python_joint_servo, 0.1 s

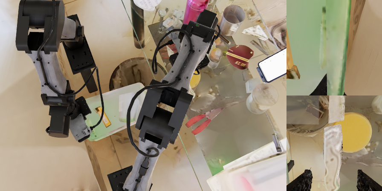R joints 45 125 104 -66 -4 -49, 296 39 220, -2 9 -100, 100 6 -1, 50. L joints -113 111 37 -16 -11 -31, -64 48 66, 17 -7 -98, -98 -14 -16, 2. Camera 17 -329 1247, 12 31 -94, 94 -35 0
right.servo_j([0.789, 2.183, 1.817, -1.149, -0.071, -0.847])
right.gripper.move(0.050)
left.servo_j([-1.971, 1.932, 0.643, -0.279, -0.200, -0.535])
left.gripper.move(0.002)

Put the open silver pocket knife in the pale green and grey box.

right.servo_j([0.790, 2.185, 1.814, -1.142, -0.071, -0.847])
left.gripper.move(0.000)
